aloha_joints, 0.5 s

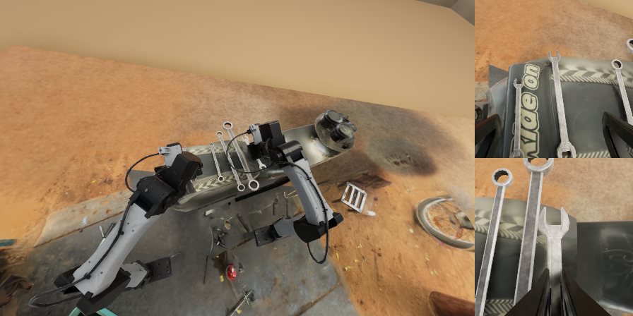R joints 12 88 103 -69 0 1, 367 -233 63, 58 12 -81, 19 -98 0, 13. L joints -48 98 114 -70 -31 -42, 336 68 85, 72 -4 -69, 4 -99 10, 97. Camera 58 -3 643, 41 -23 -88, -26 -96 13
[-0.834, 1.711, 1.990, -1.214, -0.539, -0.740, 0.99, 0.215, 1.532, 1.797, -1.199, 0.007, 0.015, 0.13]

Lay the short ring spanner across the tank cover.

[-0.442, 1.386, 1.705, -1.245, -0.220, -0.309, 1.00, 0.215, 1.532, 1.797, -1.199, 0.007, 0.015, 0.00]
